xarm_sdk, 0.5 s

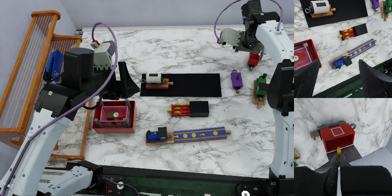R 537 -293 93, 37 -11 -92, 90 -20 39, 5. L 250 169 261, 65 -47 -61, -26 -88 40, 70. Camera -128 5 865, 49 14 -86, 8 -99 -12
right.set_servo_cartesian([536.6, -292.7, 93.4, 157.3, 1.6, 77.0])
right.set_gripper_position(55)
left.set_servo_cartesian([250.0, 169.2, 260.9, 146.5, -43.4, 8.1])
left.set_gripper_position(702)

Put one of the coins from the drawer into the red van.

right.set_servo_cartesian([542.5, -288.6, 74.0, 156.0, 0.3, 76.4])
right.set_gripper_position(0)
left.set_servo_cartesian([250.1, 169.4, 260.7, 146.6, -43.4, 8.1])
left.set_gripper_position(703)
